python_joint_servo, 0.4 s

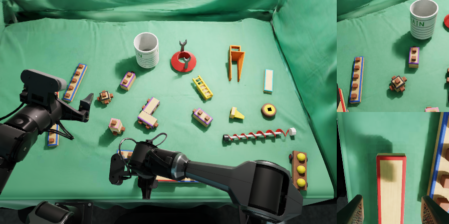R joints 70 109 -80 2 65 -21, 121 47 75, 0 0 -100, 100 -3 0, 51. L joints -23 57 -59 14 44 -3, 287 231 299, 80 -19 -57, -31 -94 -12, 100. Camera 0 0 851, 38 -2 -92, -2 -100 1
right.servo_j([1.216, 1.901, -1.388, 0.031, 1.130, -0.371])
right.gripper.move(0.051)
left.servo_j([-0.406, 0.987, -1.036, 0.243, 0.770, -0.060])
left.gripper.move(0.100)

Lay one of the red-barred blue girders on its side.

right.servo_j([1.222, 1.954, -1.284, 0.033, 0.976, -0.372])
right.gripper.move(0.049)
